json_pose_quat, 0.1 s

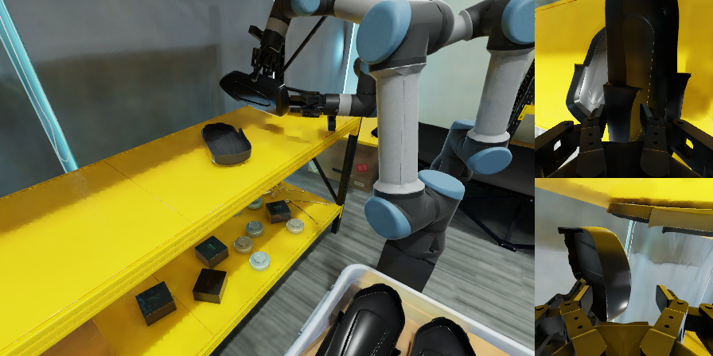R 506 218 917, 84 54 0, -52 83 -19, 70. L 647 233 982, 8 46 -88, 3 -89 -46, 37. Camera -26 1004 1231, 53 -64 -55, -77 -64 0
{"right": {"position": [0.506, 0.218, 0.917], "rotation": [0.695, -0.262, 0.657, 0.130], "gripper": 0.070}, "left": {"position": [0.647, 0.233, 0.982], "rotation": [0.238, -0.970, -0.005, -0.041], "gripper": 0.037}}

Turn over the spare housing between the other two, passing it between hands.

{"right": {"position": [0.513, 0.220, 0.915], "rotation": [0.694, -0.252, 0.665, 0.113]}, "left": {"position": [0.650, 0.235, 0.986], "rotation": [0.261, -0.964, -0.010, -0.047], "gripper": 0.000}}
